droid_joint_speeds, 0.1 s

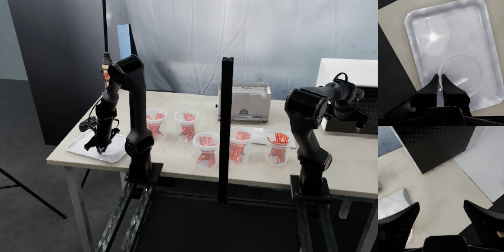R joints -35 55 -34 4 40 -6, 200 -428 193, 49 -30 -81, -52 -85 0, 100. L joints 59 88 -21 14 11 -14, 117 508 23, 16 29 -95, 87 -49 0, 8. Camera -966 -34 836, 85 14 -52, 16 -99 0

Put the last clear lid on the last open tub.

[0.00, 0.00, 0.00, 0.00, 0.00, 0.00, 0.00, -0.22, -0.56, -0.40, -0.38, 0.99, 0.31, 1.00]
